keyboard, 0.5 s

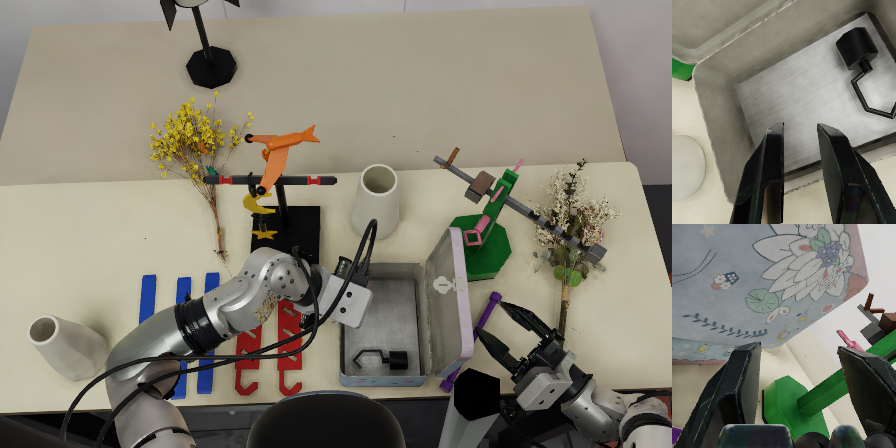R 205 745 241, -71 -3 70, 50 -72 48, 43. L 28 772 269, 65 76 1, -36 33 -87, 17. Camera 864, 0 89 46, 100 1 0

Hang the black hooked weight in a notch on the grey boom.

R> r1 x1 L> d11 f8 s20 k15 q7 j11 x1
